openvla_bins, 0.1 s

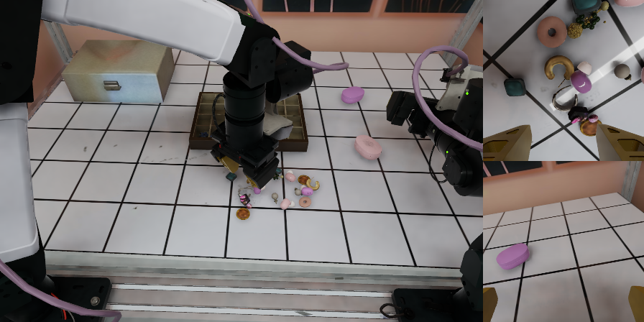R 360 -110 610, 14 -54 83, 98 19 -4, 93. L 6 22 547, 1 68 73, 76 47 -45, 40. Camera 468, -1 -69 -72

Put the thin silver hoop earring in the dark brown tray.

128 128 128 128 128 128 255 128 129 129 128 128 128 109
